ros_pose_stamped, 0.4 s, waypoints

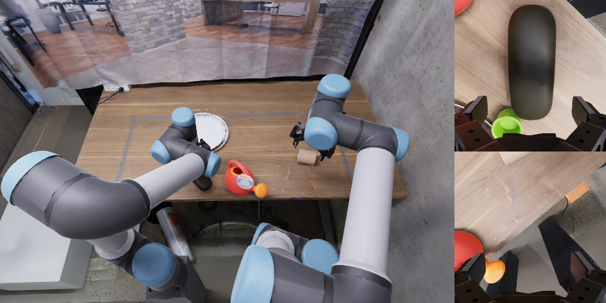R 327 -252 303, -2 0 -100, -65 -76 2, 85. L 423 168 100, 0 0 -100, -63 78 0, 85. Camera -173 30 1054, 56 -1 -83, -2 -100 -1
right_pose: {position: {x: 0.3268, y: -0.2515, z: 0.3029}, orientation: {x: 0.939, y: -0.344, z: -0.009, w: 0.006}}
right_gripper: {position: 0.0849}
left_pose: {position: {x: 0.4232, y: 0.1676, z: 0.1001}, orientation: {x: -0.334, y: 0.943, z: 0.002, w: 0.001}}
left_gripper: {position: 0.0849}

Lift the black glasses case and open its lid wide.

right_pose: {position: {x: 0.3267, y: -0.2515, z: 0.3028}, orientation: {x: 0.939, y: -0.344, z: -0.009, w: 0.006}}
left_pose: {position: {x: 0.4226, y: 0.1709, z: 0.0333}, orientation: {x: -0.335, y: 0.942, z: 0.002, w: 0.001}}
